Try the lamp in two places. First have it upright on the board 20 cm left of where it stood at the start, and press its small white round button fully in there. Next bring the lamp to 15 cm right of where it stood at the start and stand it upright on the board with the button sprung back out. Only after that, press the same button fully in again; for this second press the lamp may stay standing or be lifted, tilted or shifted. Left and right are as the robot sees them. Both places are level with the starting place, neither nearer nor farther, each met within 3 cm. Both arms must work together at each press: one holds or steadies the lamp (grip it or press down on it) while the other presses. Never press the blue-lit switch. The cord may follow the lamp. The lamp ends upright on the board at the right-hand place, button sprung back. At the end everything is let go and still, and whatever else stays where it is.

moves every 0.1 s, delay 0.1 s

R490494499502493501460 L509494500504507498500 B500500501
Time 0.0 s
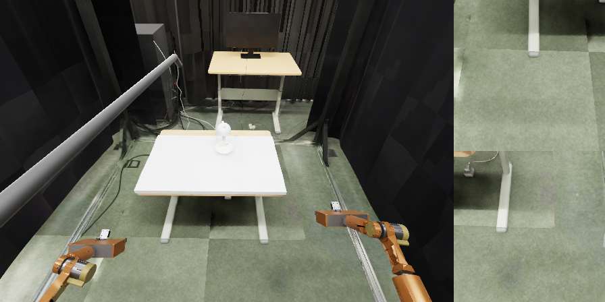C540 R607699384500573569600499501084e614652249 L385716361500576565600500500084e381652229 E500540

R479490496504486502460 L518485502508515496500
R472484495504485502460 L524479500509516495500
R467481493504485502460 L530475500509516495500
R460477493504484502467 L537472500509517496500
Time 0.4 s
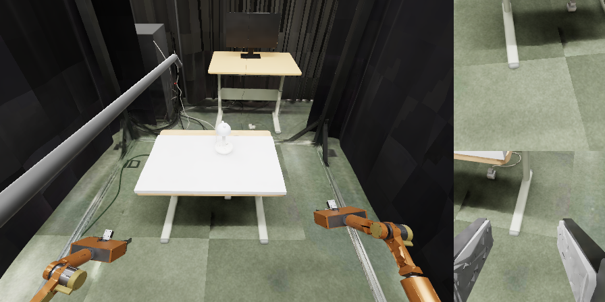C540 R598693383485569571598500520024e621651248 L394711361518569570598494481084e371649227 E500540

R458475493504484502485 L539470500509517496500
R456474493504484502500 L541469500509517495500
R456474493504485502500 L540469499509517495500
R456473493504485503500 L540469499509517495500
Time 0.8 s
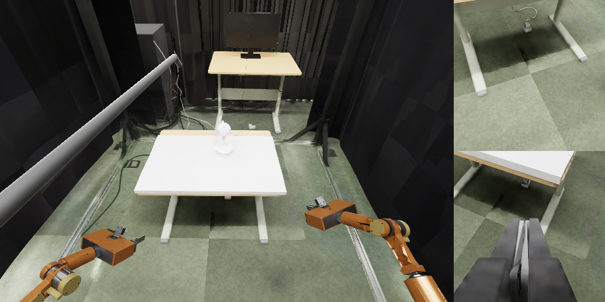C540 R581683380467565569591501542000e626650249 L412699360540558571589491456084e357645229 E500540

R456473493504484503500 L540469500509516496500
R463477494504484502500 L535472501510516496500
R468481495504485502500 L530476500510517495500e452468549
R483490497503492502500 L514485501505510497500e468477533
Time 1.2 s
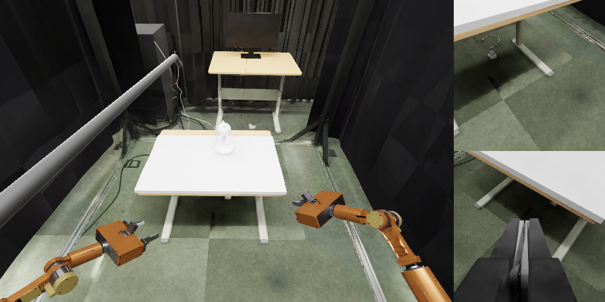C540 R564672378450559563578500563000e629649254 L430688359562545565575492434084e343638239 E500540

R495497499 L500494503502503500500
L500496502
R499501498 L500497501
R499501498 L500497501
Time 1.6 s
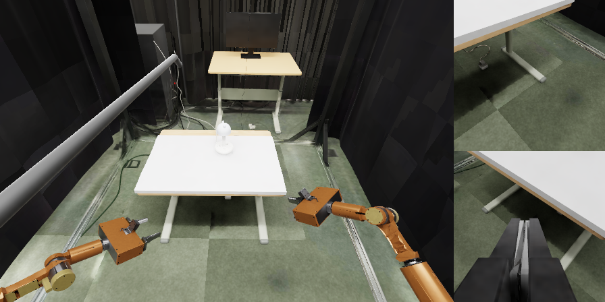C540 R561669378446557562575499566000e630649257 L431686359566542562571492430084e336633247 E500540

R498501499 L501496501
L500498501
hold
hold
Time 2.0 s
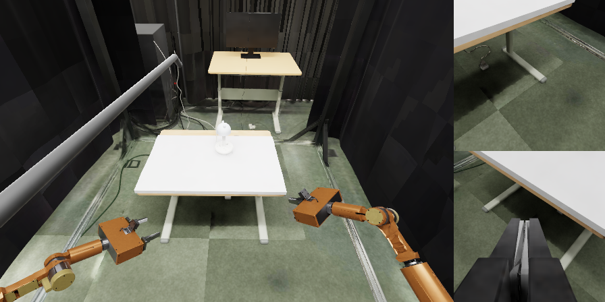C540 R561670378446557562575499566000e630649257 L431686359565542563571493430084e336633247 E500540

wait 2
B504498501
B509496502
B513494503
B516493504
B517492504
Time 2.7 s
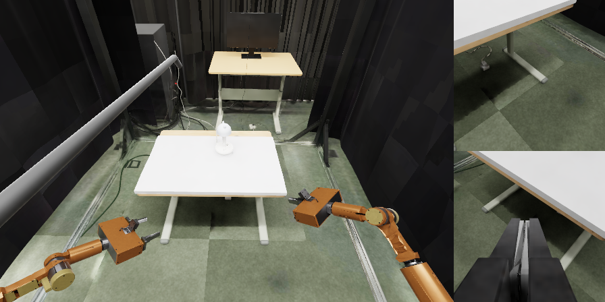C540 R561670378446557562575499566000e630649256 L431686359565542563571493430084e336633247 E500540

B517492504
B517492504
B517492504
B517492504
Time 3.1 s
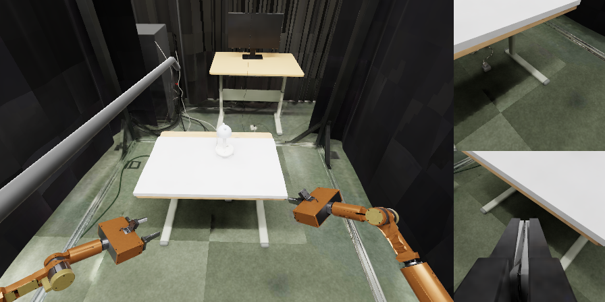C540 R561670378446557562575499566000e630649256 L431686359565542563571493430084e336633247 E500540

B517492505
B517491505
B517491504
B517491504
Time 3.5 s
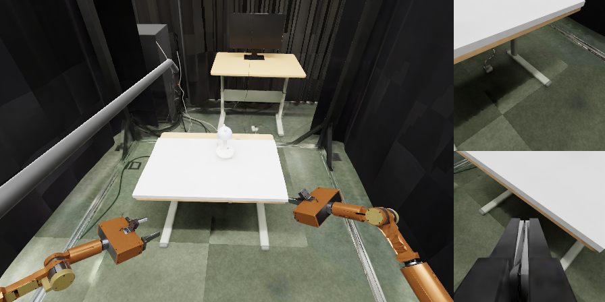C540 R561670378446557562575499566000e630649256 L431686359565542563571493430084e336633247 E500540

B517492504
B517492504
B517492504
B517492505
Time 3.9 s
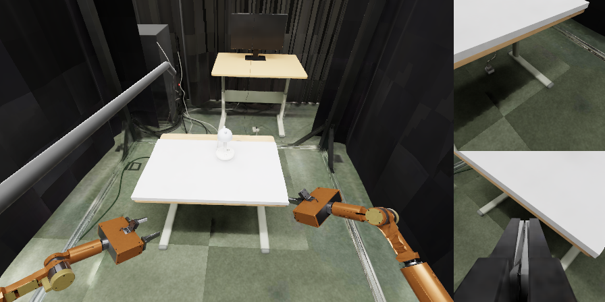C540 R561670378446557562575499566000e630649256 L431686359565542563571493430084e336633247 E500540

B517492505
B517492504
B517492504
B517492504
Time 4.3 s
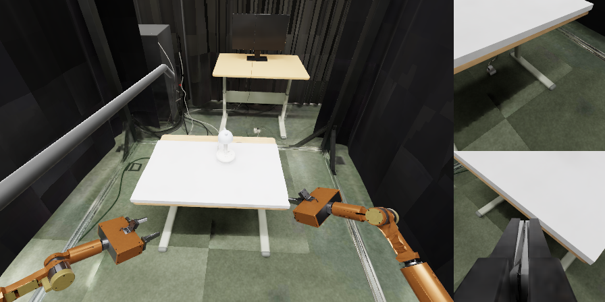C540 R561670378446557562575499566000e630649256 L431686360565542563571493430084e336633247 E500540

B517492504
B518492504
B518491504
B517491505
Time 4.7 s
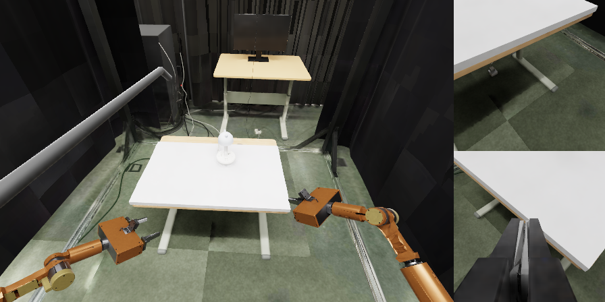C540 R561670378446557562575499566000e630649256 L431686359565542563571493430084e336633247 E500540

B517491505
B517492504
B517492504
B517492504
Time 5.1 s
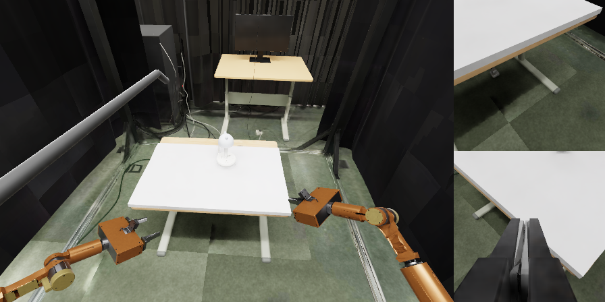C540 R561670378446557562575499566000e630649256 L431686360565542563571493430084e336633247 E500540

B517492504
B517492504
B517492504
B517492505
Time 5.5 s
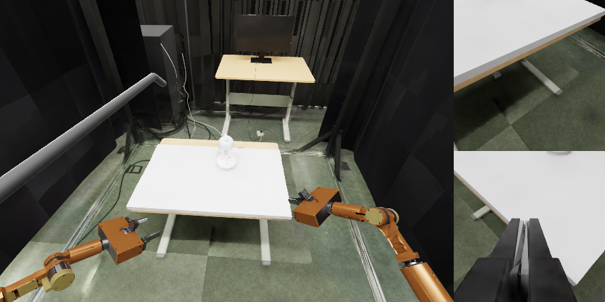C540 R561670378446557562575499566000e630649256 L431686360565542563571493430084e336633247 E500540

B517492505
B517492504
B517491504
B517491504
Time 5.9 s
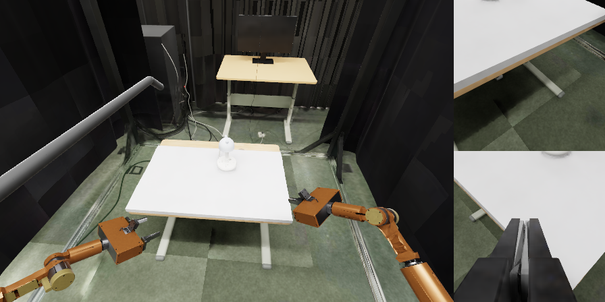C540 R561670378446557562575499566000e630649256 L431686360565542563571493430084e336633247 E500540

B517491504
B517492504
B517492504
B517492504
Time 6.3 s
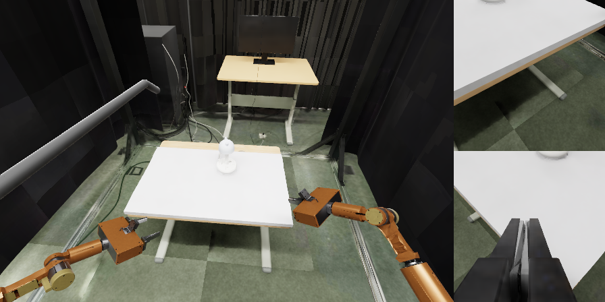C540 R561670378446557562575499566000e630649256 L431686360565542563571493430084e336633247 E500540

B517492505
B517492505
B517492504
B517492504
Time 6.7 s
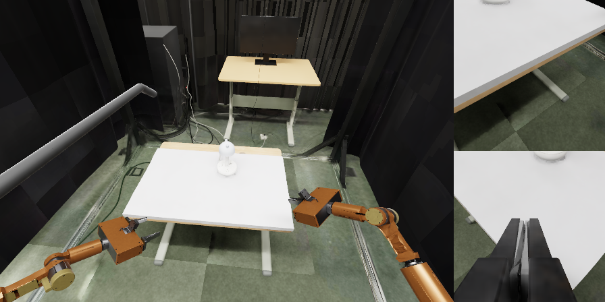C540 R561670378446557562575499566000e630649256 L431686360565542563571493430084e336633247 E500540

B517491504
B517491504
B517491504
B517492504
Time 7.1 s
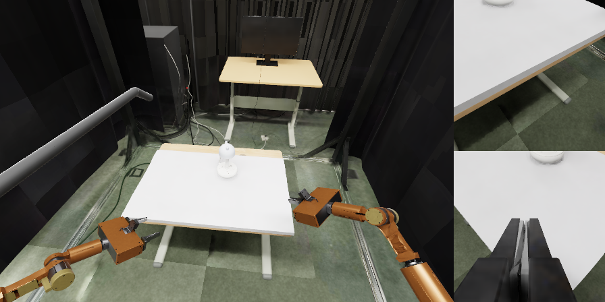C540 R561670378446557562575499566000e630649256 L431686360565542563571493430084e336633247 E500540

B517492504
B517492504
B517492505
B517492505
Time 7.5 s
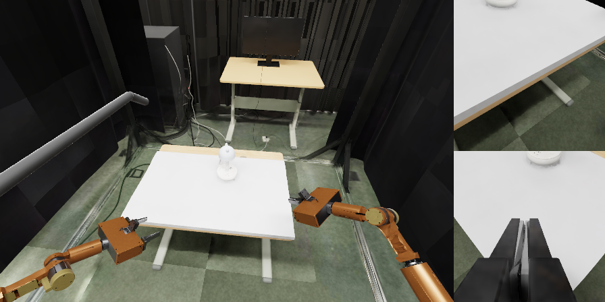C540 R561670378446557562575499566000e630649256 L431686360565542563571493430084e336633247 E500540

B517492504
B517492504
B517492504
B517492504
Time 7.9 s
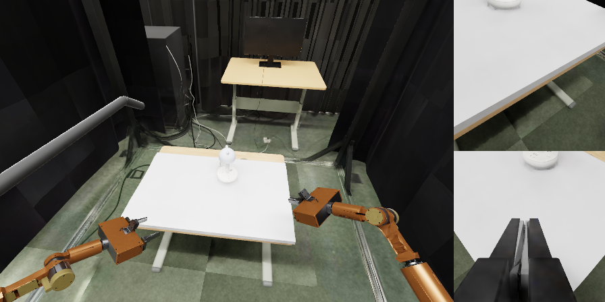C540 R561670378446557562575499566000e630649256 L431686360565542563571493430084e336633247 E500540

B517491504
B517491505
B517491505
B517492504
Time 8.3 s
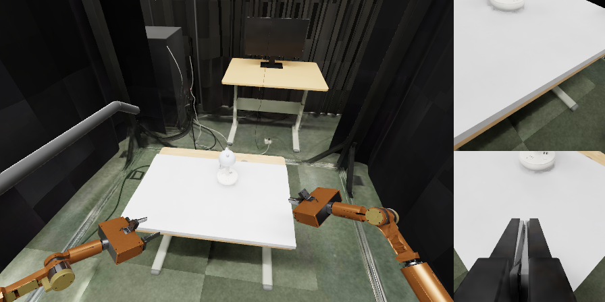C540 R561670378446557562575499566000e630649256 L431686360565542563571493430084e336633247 E500540

B517492504
B517492504
B517492504
B517492504
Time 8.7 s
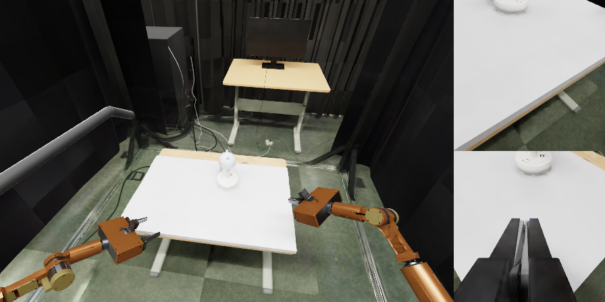C540 R561670378446557562575499566000e630649256 L431686360565542563571493430084e336633247 E500540

B517492504
B517492505
B517492504
B517493505
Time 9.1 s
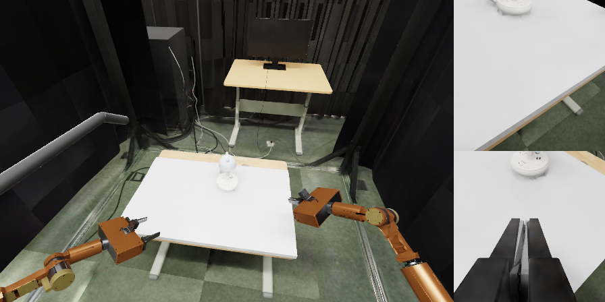C540 R561670378446557562575499566000e630649256 L431686360565542563571493430084e336633247 E500540

B517493504
B518493504
B518494505
B518494505
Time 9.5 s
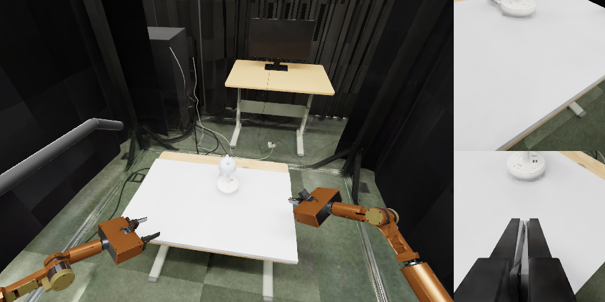C540 R561670378446557562575499566000e630649256 L431686360565542563571493430084e336633247 E500540

B518494504
B518494504
B518493504
B518493505
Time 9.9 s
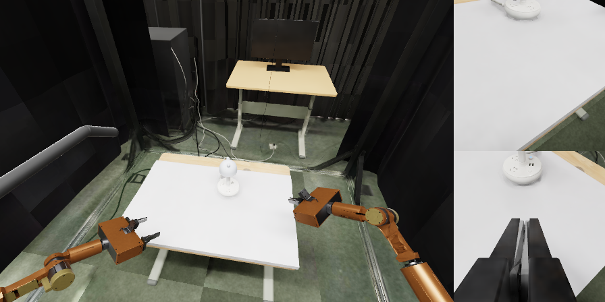C540 R561670378446557562575499566000e630649256 L431686360565542563571493430084e336633247 E500540

B517494505
B517494504
B517494504
B518494504
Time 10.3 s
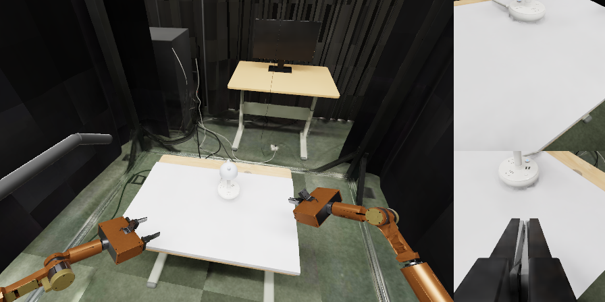C540 R561670378446557562575499566000e630649256 L431686360565542563571493430084e336633247 E500540

B518494505
B518494505
B518494504
B518493504
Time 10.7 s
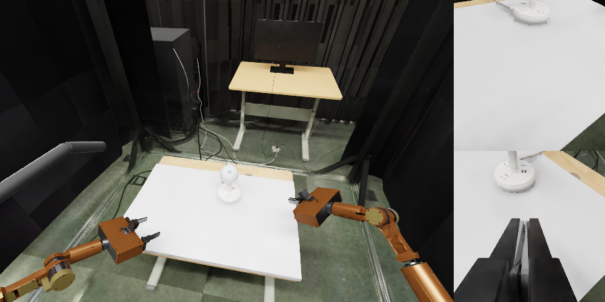C540 R561670378446557562575499566000e630649256 L431686360565542563571493430084e336633247 E500540

B518493504
B518493505
B518494505
B518494505
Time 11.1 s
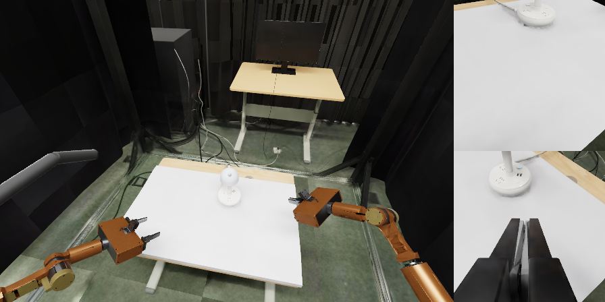C540 R561670378446557562575499566000e630649256 L431686360565542563571493430084e336633247 E500540

B517494504
B517494504
B517494504
B518494504
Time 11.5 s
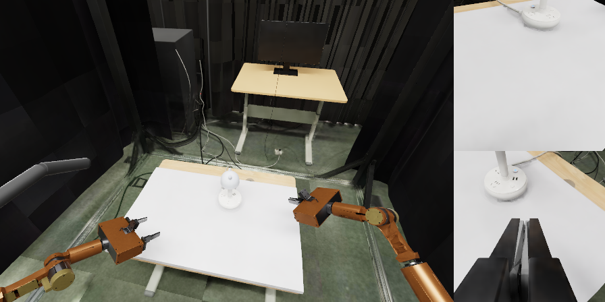C540 R561670378446557562575499566000e630649256 L431686360565542563571493430084e336633247 E500540

B518494504
B518493505
B518493505
B518493505
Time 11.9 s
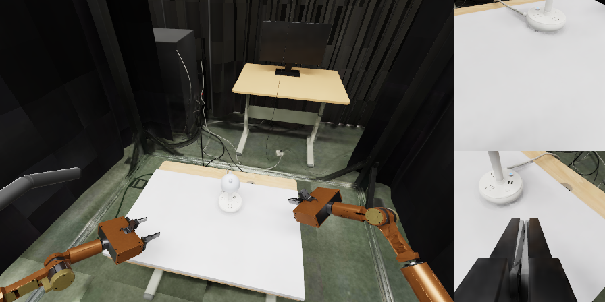C540 R561670378446557562575499566000e630649256 L431686360565542563571493430084e336633247 E500540

B518494504
B518494504
B517494504
B517494505
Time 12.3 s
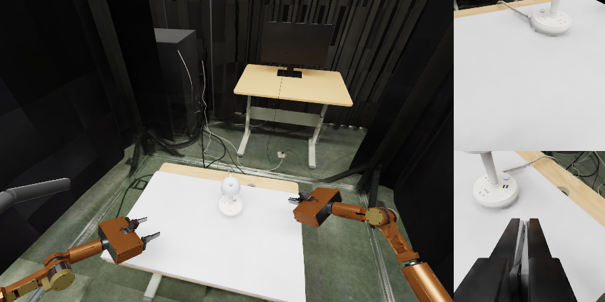C540 R561670378446557562575499566000e630649256 L431686360565542563571493430084e336633247 E500540

B517494504
B518494504
B518494504
B518494505
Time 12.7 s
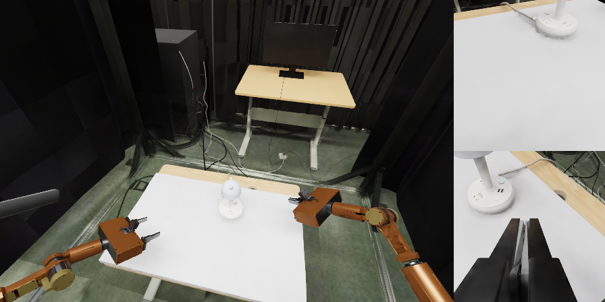C540 R561670378446557562575499566000e630649256 L431686360565542563571493430084e336633247 E500540

B518494505
B518493505
B517493504
B517493504
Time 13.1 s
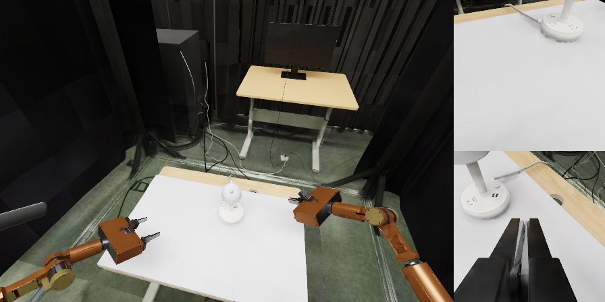C540 R561670378446557562575499566000e630649256 L431686360565542563571493430084e336633247 E500540

B517494504
B518494504
B518494504
B518494505
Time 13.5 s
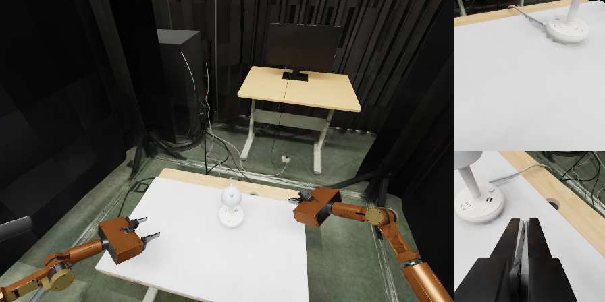C540 R561670378446557562575499566000e630649256 L431686360565542563571493430084e336633247 E500540

B518494505
B518494504
B518494504
B517493504
